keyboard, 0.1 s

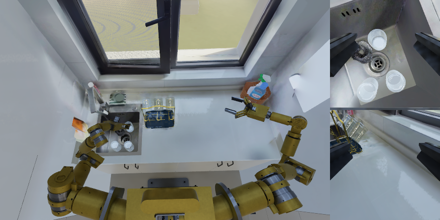R 385 950 522, -78 35 52, 56 0 83, 87. L -321 1129 464, 15 88 44, 95 0 -31, 79. Camera 1189, -2 89 45, 100 2 0

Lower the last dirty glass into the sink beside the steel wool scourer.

esc
